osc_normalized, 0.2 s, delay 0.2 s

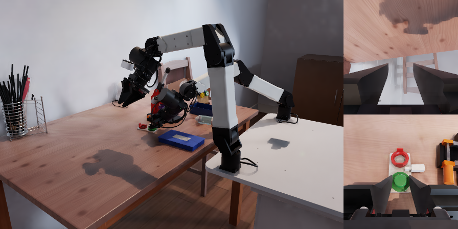R 433 166 23, 73 8 -68, 11 -99 0, 30. L 382 393 194, 27 61 -75, -93 38 -3, 35. Camera -343 1109 502, 55 -77 -33, -81 -58 1

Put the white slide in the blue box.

[0.000, 0.002, -0.019, 0.000, 0.000, 0.000, 0.27, 0.000, 0.000, 0.000, 0.000, 0.000, 0.000, 0.17]
